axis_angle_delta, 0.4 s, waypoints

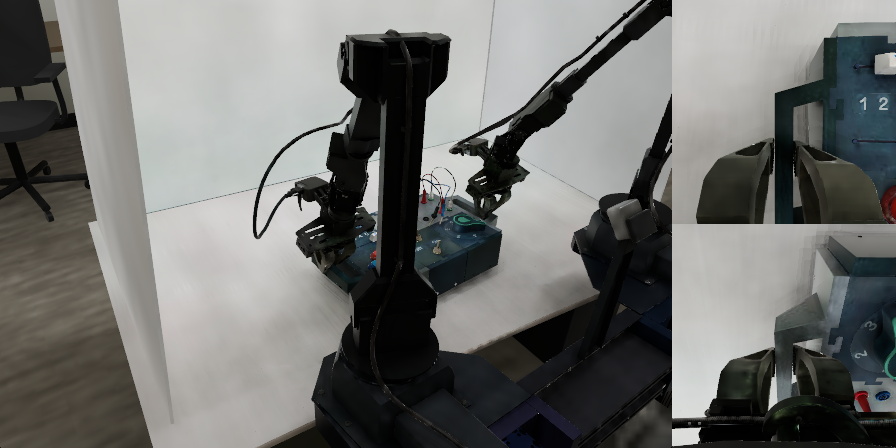R 262 -203 84, 25 -1 -97, 0 100 -1, 15. L 300 179 86, 29 0 -96, 0 -100 0, 14. Camera -363 627 672, 69 -49 -53, -58 -82 0

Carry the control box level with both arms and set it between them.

right position: 0.2 0.3 -0.4; rotation: 0.69 -0.72 -0.10 0.8; gripper: 0.0
left position: -0.4 -0.2 -0.8; rotation: -0.05 0.46 -0.89 0.6; gripper: 0.0
